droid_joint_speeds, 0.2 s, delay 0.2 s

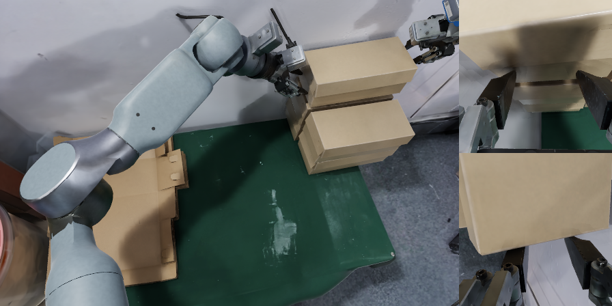R joints -97 -52 37 76 53 6 -49, 600 -435 274, 36 4 -93, 93 2 36, 36. L joints -14 -73 42 -67 -34 29 50, 600 -181 220, 12 -76 -64, -99 -2 -17, 56. Camera 137 94 809, 44 -9 -89, -16 -99 1

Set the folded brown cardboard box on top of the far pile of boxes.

[-0.04, 0.01, 0.00, 0.00, -0.01, 0.00, 0.03, 0.65, 0.02, -0.01, 0.02, 0.02, 0.00, -0.02, -0.02, 0.46]
